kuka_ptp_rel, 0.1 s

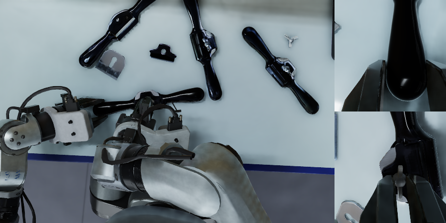R joints -120 14 106 12 -46 -57 54, 172 58 36, 42 -13 -90, -91 -8 -41, 7. L joints 19 39 9 -24 0 8 -68, 140 142 13, 23 -71 -67, -95 -32 2, 26. Camera 313 54 704, -22 -5 -97, 18 -98 1

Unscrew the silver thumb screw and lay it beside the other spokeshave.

R: PTP_REL {A1 -0.29, A2 -0.40, A3 -0.18, A4 -0.51, A5 1.09, A6 0.64, A7 0.74}
R: GRIP(0.0)
L: GRIP(0.0)
